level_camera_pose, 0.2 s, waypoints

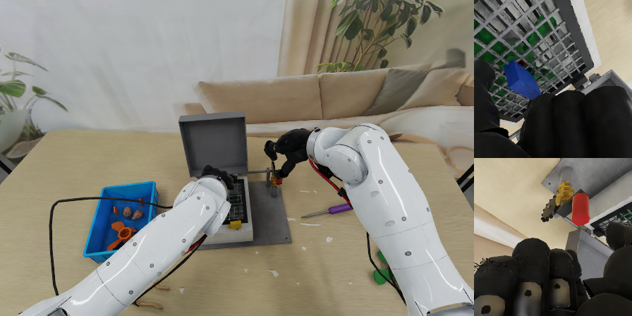R 86 526 453, -43 90 -7, 17 1 -99, 39, tips -23 -105 223, -16 -165 199, -1 -115 125, 6 -114 112, 16 -123 109. L -85 630 424, 9 100 1, -7 0 100, 51, tips -21 114 210, -5 174 199, 0 121 121, 2 119 99, 18 123 95. Camera 721, -4 74 68, 100 5 0
R521631363457590493517501401039t500500500i500500500m500500500r500500500l500500500 L479657356509600501493500600051t500500500i500500500m500500500r500500500l500500500

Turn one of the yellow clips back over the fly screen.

R521631363457590493517501401042 L479650355509600501493500600053
